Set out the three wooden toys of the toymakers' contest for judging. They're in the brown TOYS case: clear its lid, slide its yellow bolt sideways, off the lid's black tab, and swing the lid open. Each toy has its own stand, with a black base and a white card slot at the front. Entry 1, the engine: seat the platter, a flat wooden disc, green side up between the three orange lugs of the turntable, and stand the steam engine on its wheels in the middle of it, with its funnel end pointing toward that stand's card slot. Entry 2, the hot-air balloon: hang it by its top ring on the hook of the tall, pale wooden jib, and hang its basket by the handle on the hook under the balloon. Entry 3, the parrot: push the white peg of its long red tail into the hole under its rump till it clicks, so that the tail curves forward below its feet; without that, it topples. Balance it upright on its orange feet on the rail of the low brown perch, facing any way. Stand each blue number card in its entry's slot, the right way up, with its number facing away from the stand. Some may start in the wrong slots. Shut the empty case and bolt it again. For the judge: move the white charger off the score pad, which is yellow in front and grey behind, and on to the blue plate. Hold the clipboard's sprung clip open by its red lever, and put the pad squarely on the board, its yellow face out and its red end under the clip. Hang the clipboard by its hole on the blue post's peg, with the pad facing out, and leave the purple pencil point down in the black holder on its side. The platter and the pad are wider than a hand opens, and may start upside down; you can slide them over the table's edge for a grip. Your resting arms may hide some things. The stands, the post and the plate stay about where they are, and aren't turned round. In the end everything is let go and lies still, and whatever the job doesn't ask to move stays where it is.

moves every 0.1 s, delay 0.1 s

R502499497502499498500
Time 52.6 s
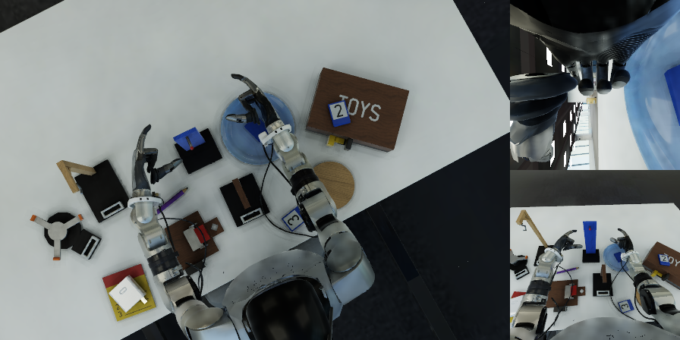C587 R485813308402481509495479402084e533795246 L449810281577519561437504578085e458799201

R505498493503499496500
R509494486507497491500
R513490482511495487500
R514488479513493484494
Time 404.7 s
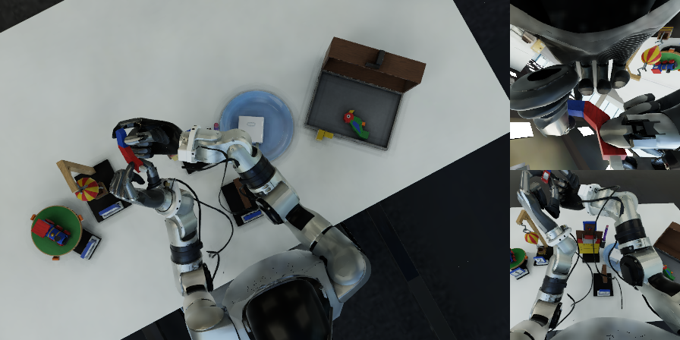C587 R440744278434427483574439470028e510770252 L446743267506441581432438460011e464799209

hold
R502503502
R505505504
R513511508501499500500
R520515511
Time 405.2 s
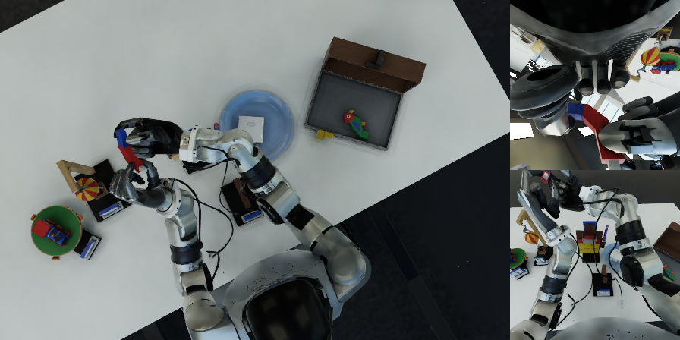C587 R441746279434427484574439471028e511771253 L446743267506441581432438460011e464799209

R529515505505497503505
R535511497508494505505
R527504494508494505500
R527499489510493505500
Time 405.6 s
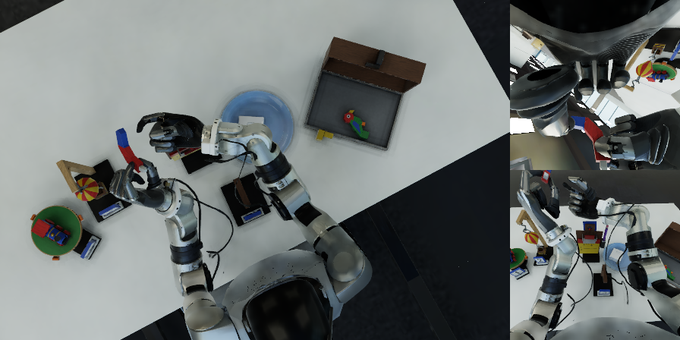C587 R451752282436426479576443470030e518778254 L446743267506441581432438460011e464799209

R531498485510493506500
R536500484511493507500
R537499483512492507500
R538499484513492506500
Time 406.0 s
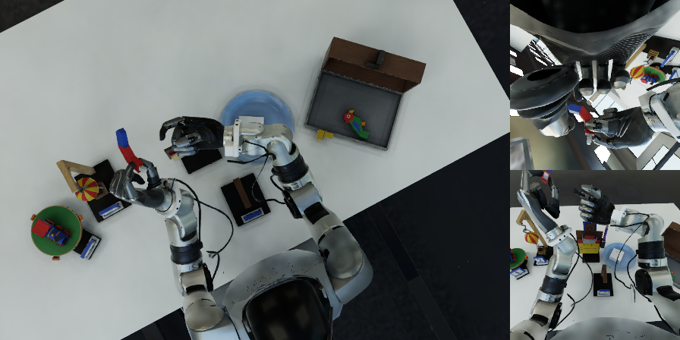C587 R463753277444426463583453469030e526784255 L446743267506441581432438460011e464799209

R540501485513492505500
R540502487513492504505
R541504489513493502505
R541505491513494501500
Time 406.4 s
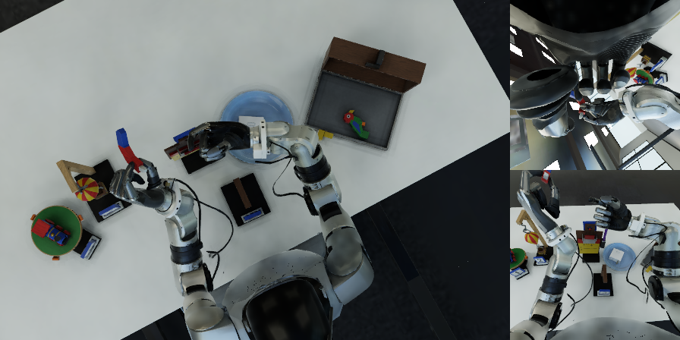C587 R476754273450430449587460470032e535787255 L446743267506441581432438460011e464799209

R527503494509497501500
R527504497509498500500
R532507499510498499500
R541511501513499497500
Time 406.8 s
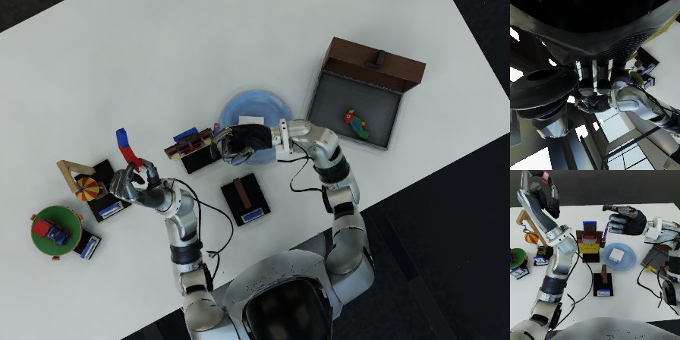C587 R486756271453437438588464470033e545787255 L446743267506441581432438460011e464799209

R527506500509499499500
R527506502509500498505
R532509504510500496505
R538513506512501493500
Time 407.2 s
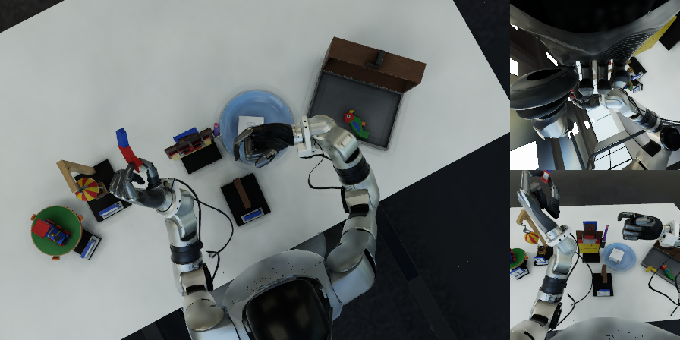C587 R497759270453446430588465468035e555786254 L446743267506441581432438460011e464799209

R538514507513501492500
R538515510514502490500
R533513511512503491500
R533515512512504490500
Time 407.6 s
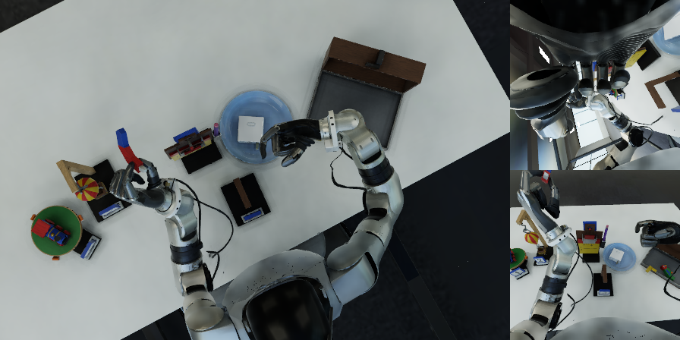C587 R509764271449463423584461463035e565782252 L446743267506441581432438460011e464799209

R534518514512505488500
R528514513510505490500
R527514514510505489500
R529516515511505486500
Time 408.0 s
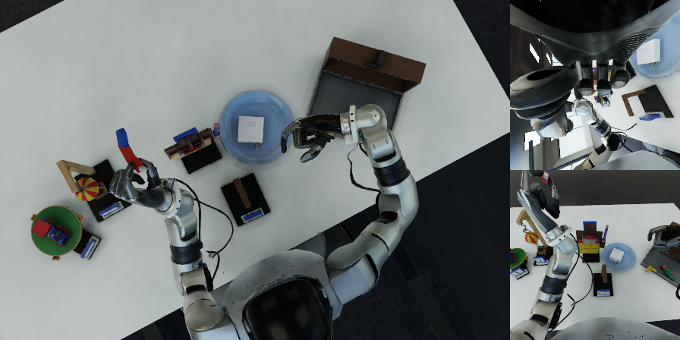C587 R518770274444480420578456456035e571778250 L446743267506441581432438460011e464799209

R532520518514507482505
R531521518514507482505
R530522518513507481505e512481495
R529521519513508481500e511481496
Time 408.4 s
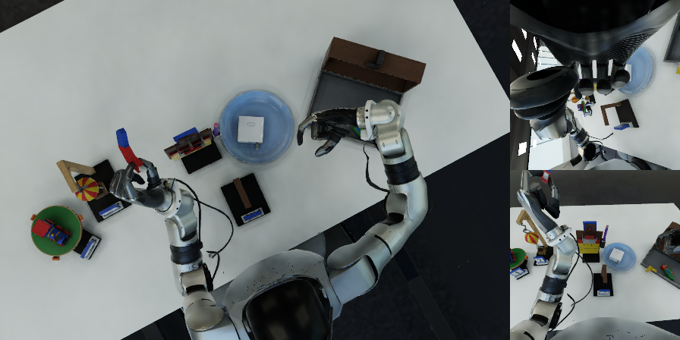C587 R528778279439506421565448445039e574773249 L446743267506441581432438460011e464799209

R527521518513508481500
R524520517513507482500
R524520518513508480500
R524519518513508480500
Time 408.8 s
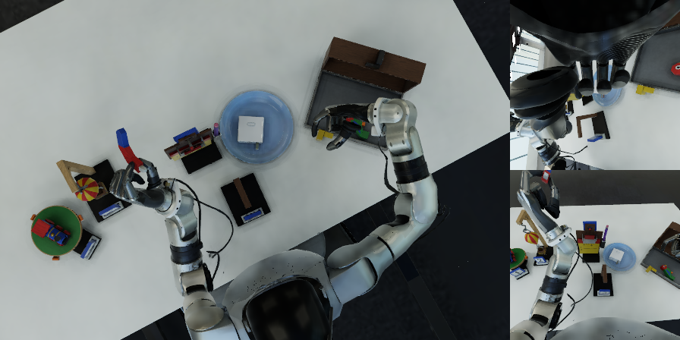C587 R534784283438527426552444436039e577770248 L446743267506441581432438460011e464799209

R523518517512509480500
R523518517512509480500
R521518516512509479500
R520517516513509479500
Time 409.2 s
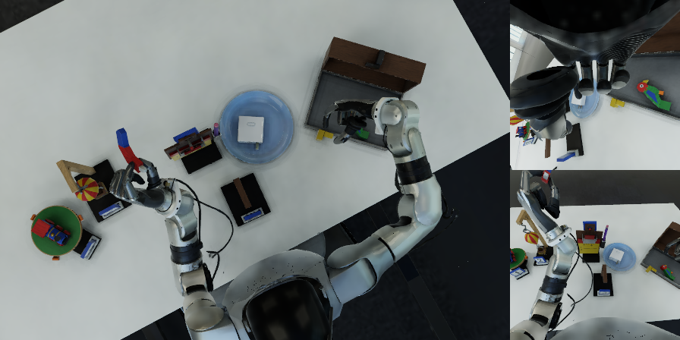C587 R541793288444553437532443424039e578767247 L446743267506441581432438460011e464799209

R520517516513509479500
R519516516512509479500
R519515515512509479500
R519515515512510479500
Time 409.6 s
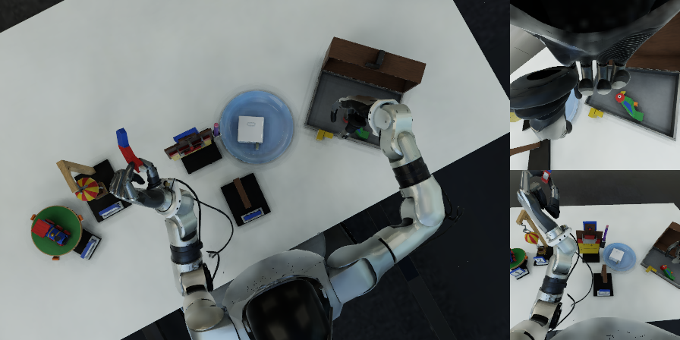C587 R545800292454572447514447416039e579767247 L446743267506441581432438460011e464799209

R519514515513510479500
R519514514513510478500
R518513514513510478500
R517513514513510479500
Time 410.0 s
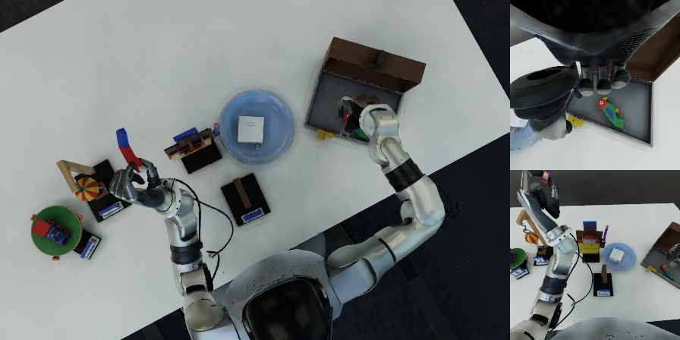C587 R548806294468585458498455411039e578767247 L446743267506441581432438460011e464799209

R517513514512511479500
R517513513512511479500
R517513512513511478500
R518513511513511478500
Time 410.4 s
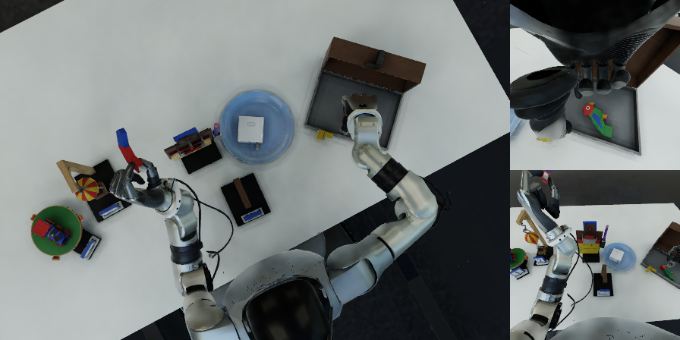C587 R550812297486594470482467407039e575770249 L446743267506441581432438460011e464799209

R517511510512511479500
R516509509511511481500
R516506508509510484500
R515504507508509487500
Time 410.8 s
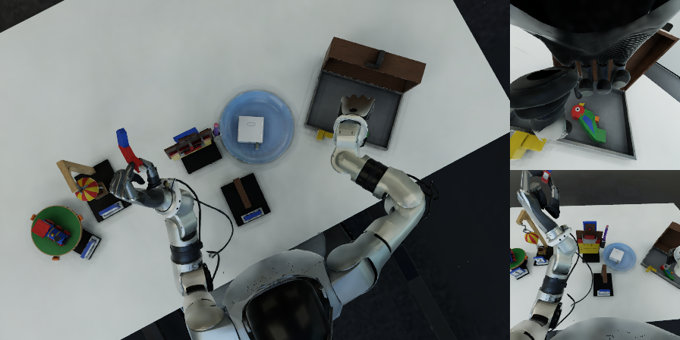C587 R552818298504598480469482407039e571773253 L446743267506441581432438460011e464799209

R514503507508508488500
R513503507508508489500
R512501507507507490500
R512500507507507490500
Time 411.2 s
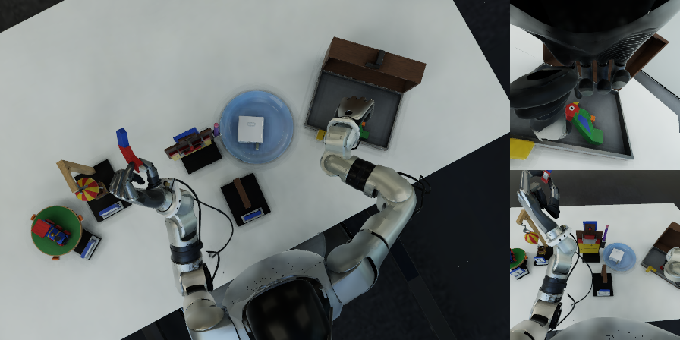C587 R554821298516597485461492408039e566776255 L446743267506441581432438460011e464799209

R511500507506507491500
R511499506505505493500
R510496505504504496500
R509494505504503498500
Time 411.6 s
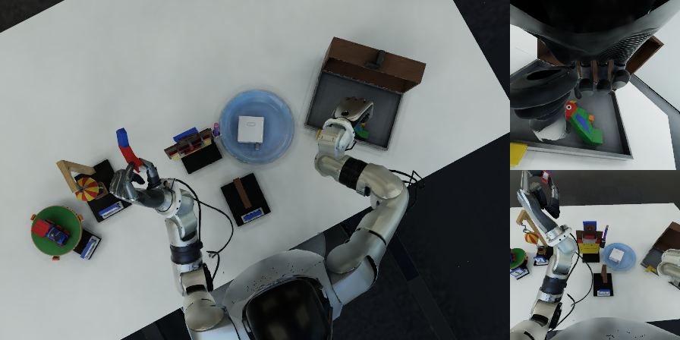C587 R554823299522597486458496409039e564777256 L446743267506441581432438460011e464799209

R508494505504503498500
R508494506504503498500
R508494506504503498500
R506495505503502499500
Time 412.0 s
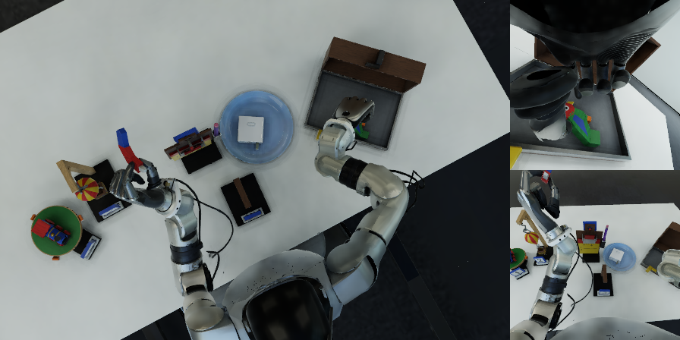C587 R555822299523596487457498410039e564777256 L446743267506441581432438460011e464799209

R503497503
R502498501
hold
hold
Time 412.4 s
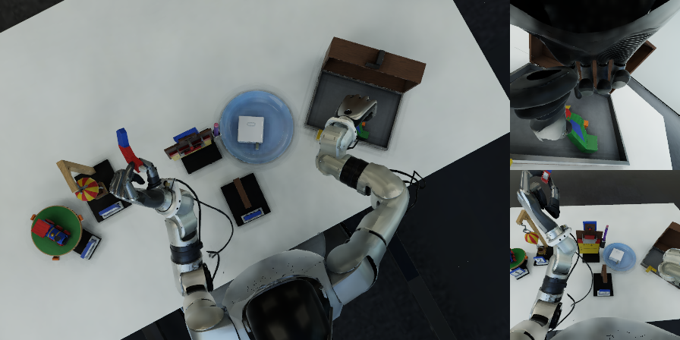C587 R556821300523597489456500410040e564777256 L446743267506441581432438460011e464799209

hold
hold
R501504500
R502507499
R502514498
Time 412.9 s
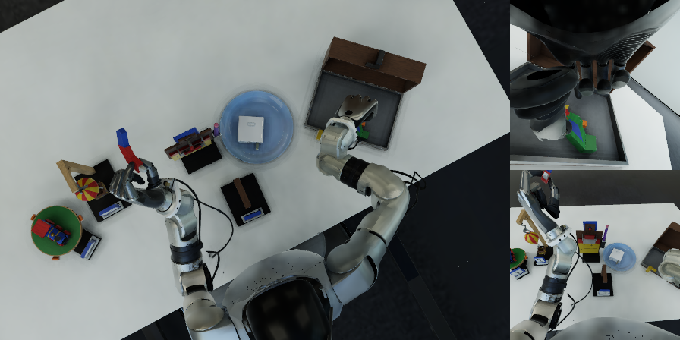C587 R557822300524597489456501410040e564778255 L446743267506441581432438460011e464799209

R502519497
R502519497
R502516498
R500511499
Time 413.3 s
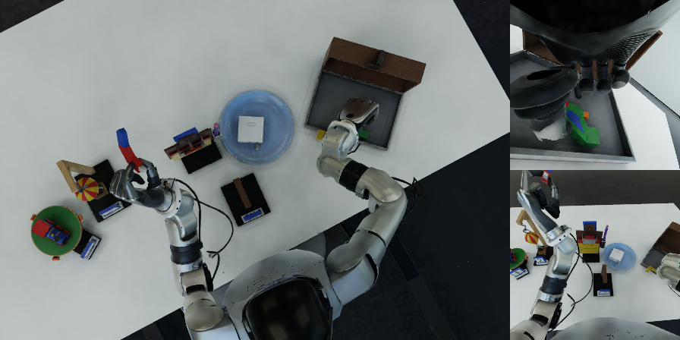C587 R559827299524596489456501410040e564781253 L446743267506441581432438460011e464799209

R499508499
R498505499499500501496
R497504498e499506497
R497503498e499505497
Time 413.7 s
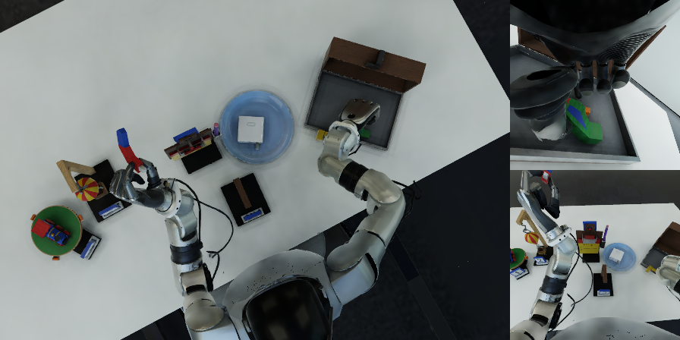C587 R559829299524597489455501411040e564783252 L446743267506441581432438460011e464799209

R497501500
R497501500
R497502499
R498501499
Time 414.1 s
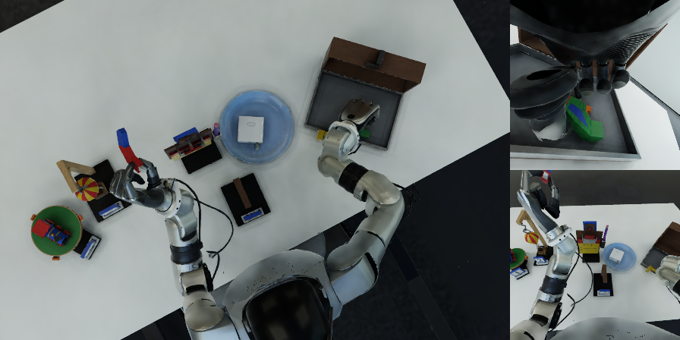C587 R559829299523597489455501411040e563784252 L446743267506441581432438460011e464799209

hold
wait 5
R500501500500500500462
R500501500500500500462
R500500500500500500478
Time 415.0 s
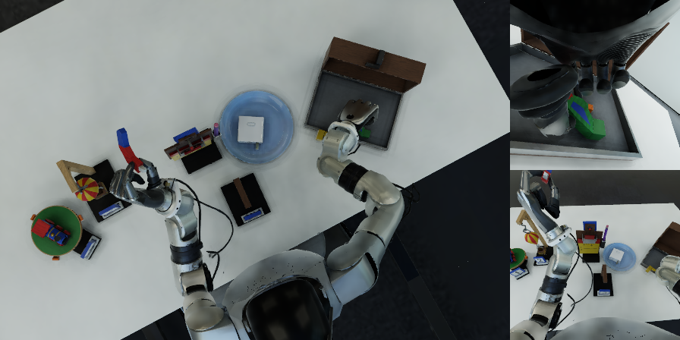C587 R559830299523597489455500411026e563784252 L446743267506441581432438460011e464799209

R500500500500500500478
R500500500500500500478
R500498500
R500496500
R500489500
R501482501
R501475502
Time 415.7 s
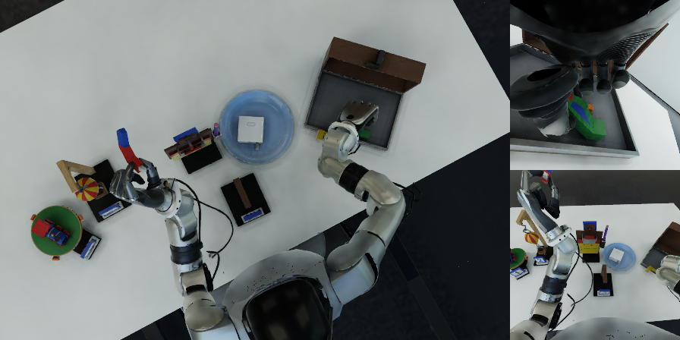C587 R559828299523597488455499411026e564783252 L446743267506441581432438460011e464799209

R500473501
R499478501
R499484500
R500491500
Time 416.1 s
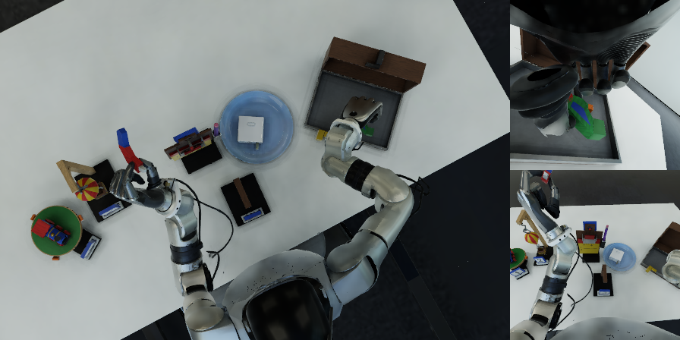C587 R559820299523597488456500410026e567778254 L446743267506441581432438460011e464799209

R501494501e502501498
R501497502e501504498
R501496503
R501496503
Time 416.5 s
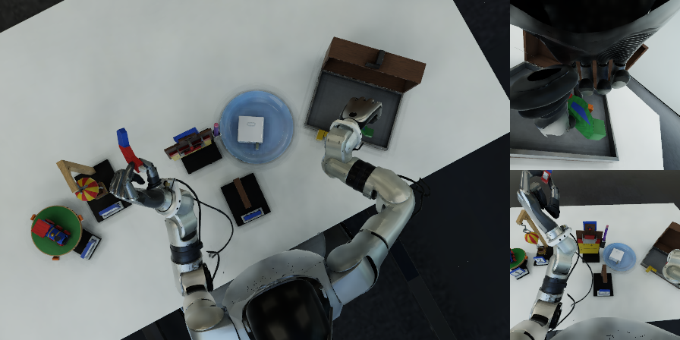C587 R558819298523596488456499410026e567778253 L446743267506441581432438460011e464799209

R501498502
R501498502
R500498501
hold
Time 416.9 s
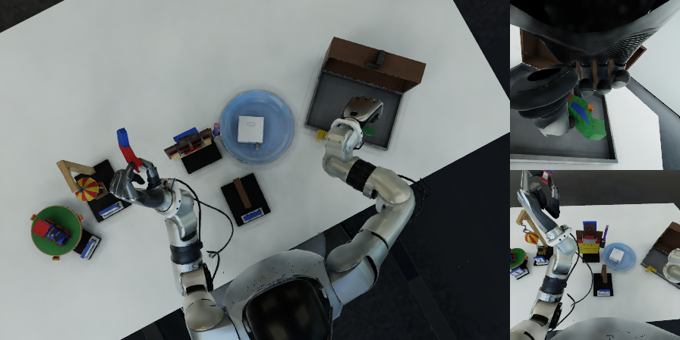C587 R559819299523597488455500411026e567778253 L446743267506441581432438460011e464799209

hold
hold
hold
R493498505502499502490
R487496509504497504490
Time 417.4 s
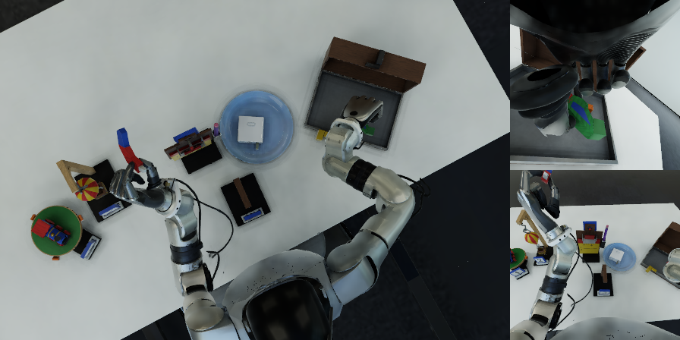C587 R558818299523597489456500410026e566778254 L446743267506441581432438460011e464799209

R476494514505494507490
R470492516506493509490
R468493516505493509490
R468492515505493509490
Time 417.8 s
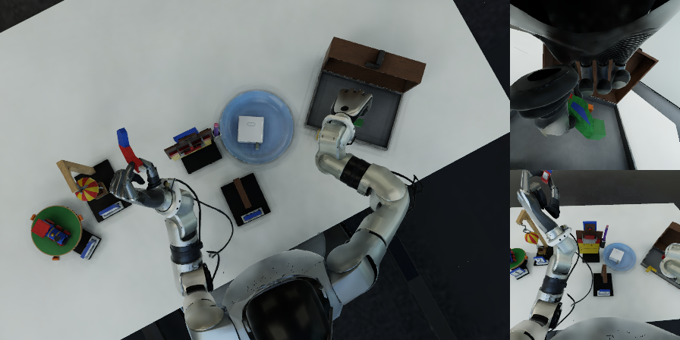C587 R550816304516599497462504408026e564778255 L446743267506441581432438460011e464799209

R466491514504493510490
R463490514505492511490
R475494509503495508490
R474492508503495508490
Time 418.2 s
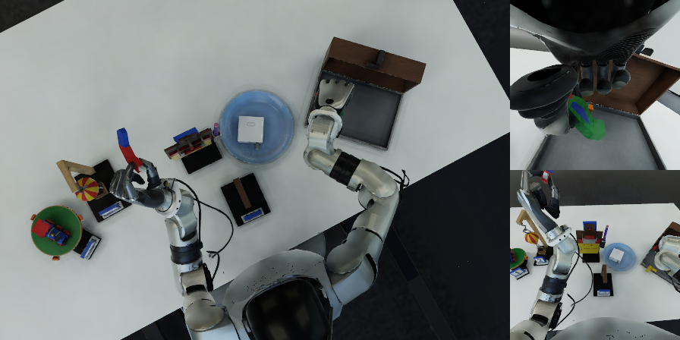C587 R539813309505600504469506405026e559779257 L446743267506441581432438460011e464799209

R470489510504494509490
R461486511505492511490
R474491507503494508490
R474490506503494508490 L498500497
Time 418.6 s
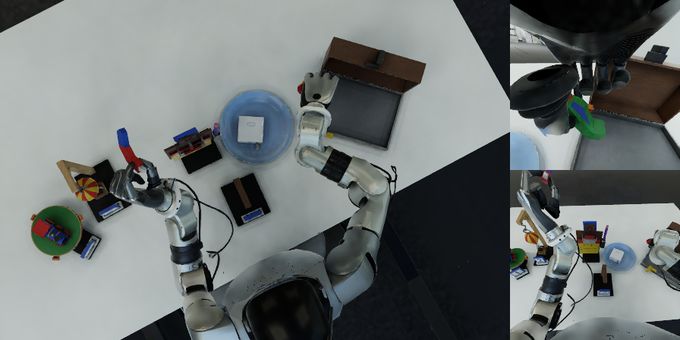C587 R528809312494599510475508403026e555780259 L446743267506441581432438460011e464799209

R469487506503493509490 L496500494
R461484507504492512490 L494500491500500499493
R474489505503495508490 L495500493
R474488504503494508490 L492500489
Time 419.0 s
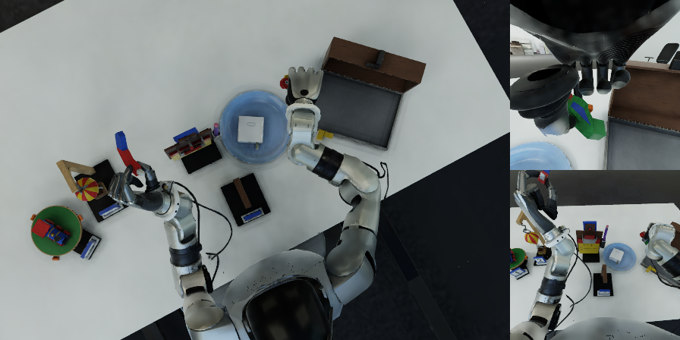C587 R518804314483598513481510402026e550780260 L445743265506441580432439460011e464799208

R469484504504493510490 L487501484499500498493
R460480504505491512490 L484501479
R472486502503494509490 L489499484
R473485501503494509490 L487500483501500498493
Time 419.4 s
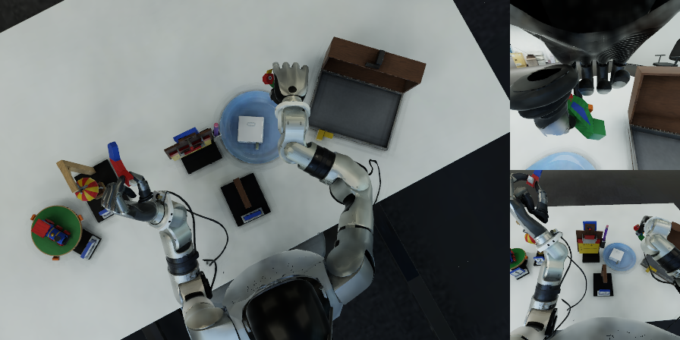C587 R508799316470594517488514402026e545780261 L441744260504441581431440460011e463800203

R469482500504493510490 L484501479500501497493
R461477499505491512490 L479501473500501497493
R473484499503494508490 L485499480
R474484498503494509490 L483499479501501498493
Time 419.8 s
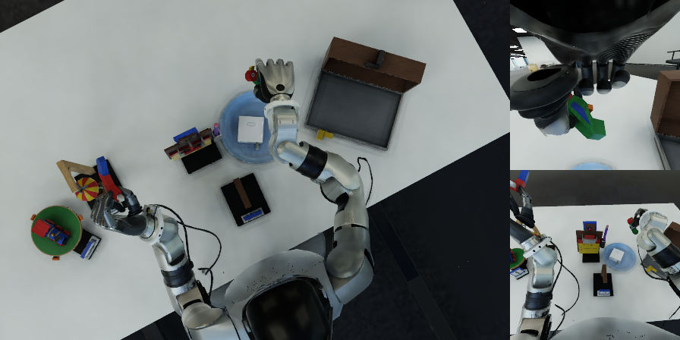C587 R499793316460590519492517402026e541779261 L436744254503442581429442461011e462801198

R470481497503493510490 L479501475501501496493
R461475495504490513490 L474501469500501495493
R462473494505490513490 L472500469501501494493
R462473493504490513490 L470500470501501494493
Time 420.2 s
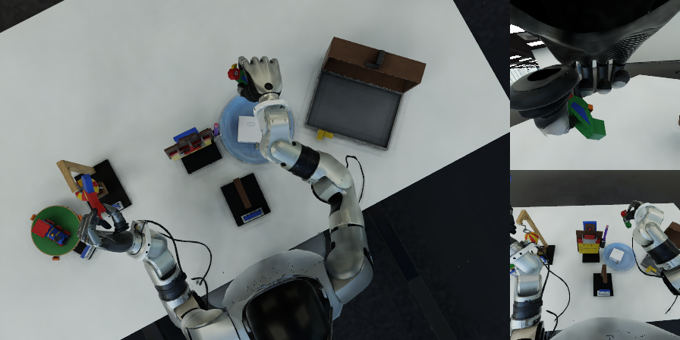C587 R490787316448583519496520402026e537778261 L429745246501442581426445462011e461801192

R463472492504491513490 L469501470501501494493
R463472490504491513490 L468502476500501492493
R464472488504491514490 L467503482500501491493
R464472487504490514490 L466506486499502489493
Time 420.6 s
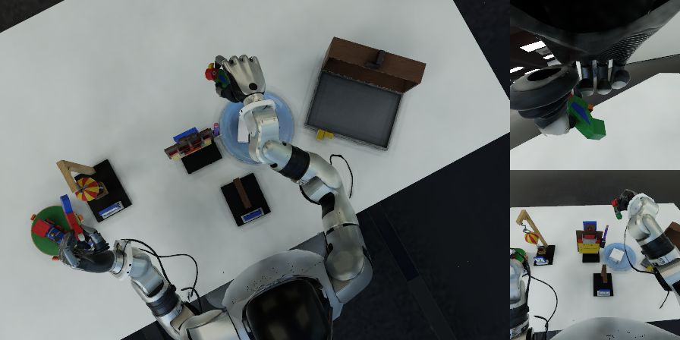C587 R478778314435574518501525403026e531777261 L419745237498441580421452463011e459800187

R465470485504490514490 L473507499499501490493
R466470484504490513490 L481506511499501491493
R466470482504490513490 L487506519499501491493
R467470480503490514490 L495507528498501492493
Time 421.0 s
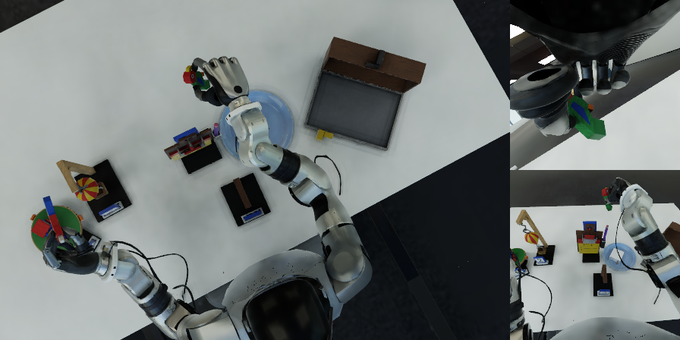C587 R468769310423562515506530405026e525775260 L411746238494441580415461465011e457799189

R468469479503490514490 L502507534498500493493
R469469478503490514490 L506506539498500495493
R469469477503490514490 L509506540498500497493
R470469475503489514490 L511506540497500498493
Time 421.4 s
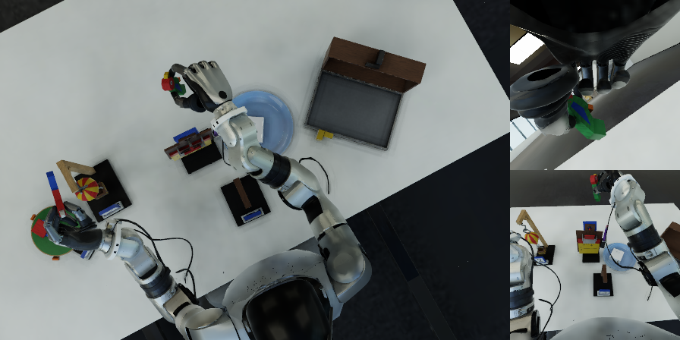C587 R459759305413548509509534406026e520773258 L413747250491440580412468466011e456798197

R471470474503490514490 L513506539497499498493
R473470473502490514490 L514505539
R473469471502489514490 L515504539
R475469471502489514490 L515504538498500500493
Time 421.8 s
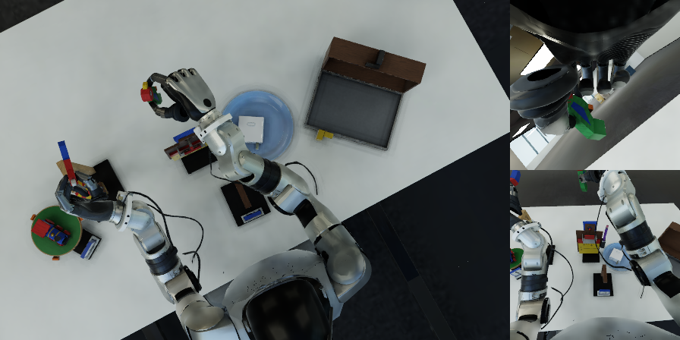C587 R450750298406533502511537408026e515771256 L417748263489442580411470466011e458796208

R475470468501489514490 L516503536
R476470466500489514490 L517502535
R478472466500490514490 L517501533499499500493
R481475469500491512490 L514498524
